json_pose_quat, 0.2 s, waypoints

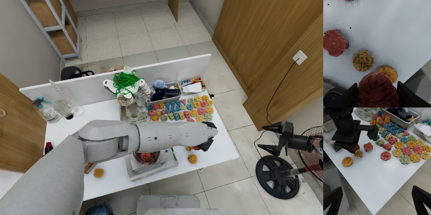R 395 -386 291, 39 73 -56, 88 -47 0, 89. L 415 -140 113, 3 -2 -100, -61 -79 0, 51. Base. Head 0 60. Camera 160 59 959, 50 0 -87, 0 -100 0
{"right": {"position": [0.395, -0.386, 0.291], "rotation": [0.239, -0.758, -0.455, -0.401], "gripper": 0.089}, "left": {"position": [0.415, -0.140, 0.113], "rotation": [0.006, 0.946, -0.323, 0.018], "gripper": 0.051}, "base": [0.000, 0.000, 0.000], "head": [0.000, 1.052]}

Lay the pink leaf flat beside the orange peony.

{"right": {"position": [0.395, -0.386, 0.292]}, "left": {"position": [0.403, -0.171, 0.078], "rotation": [0.005, 0.946, -0.323, 0.008], "gripper": 0.044}, "head": [0.000, 1.053]}
